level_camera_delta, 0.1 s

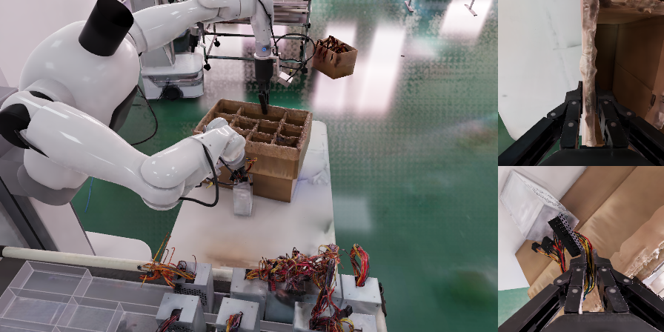R -39 786 949, 4 74 68, -51 -57 65, 7. L 70 782 1297, 6 100 -1, -29 1 -96, 12. Camera 1029, 0 64 77, 100 0 0

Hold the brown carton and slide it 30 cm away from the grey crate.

R492501500500499500493 L500500500500500500488
